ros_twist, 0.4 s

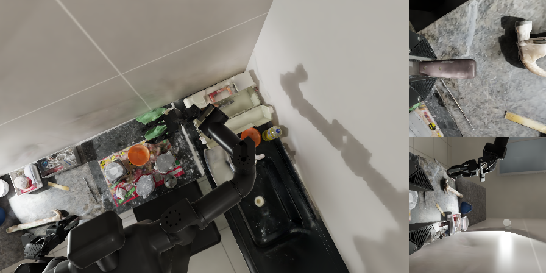R 380 -193 375, -2 98 -21, 100 2 0, 45. L 174 340 123, 23 -29 -93, 90 -31 32, 25. Camera 134 -370 1490, 13 -5 -99, -39 -92 0

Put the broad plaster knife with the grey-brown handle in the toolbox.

right_twist: {linear: {x: 0.000, y: 0.000, z: 0.000}, angular: {x: 0.00, y: 0.00, z: 0.00}}
right_gripper: {position: 0.045}
left_twist: {linear: {x: 0.022, y: -0.051, z: 0.022}, angular: {x: 0.01, y: -0.20, z: -0.20}}
left_gripper: {position: 0.000}
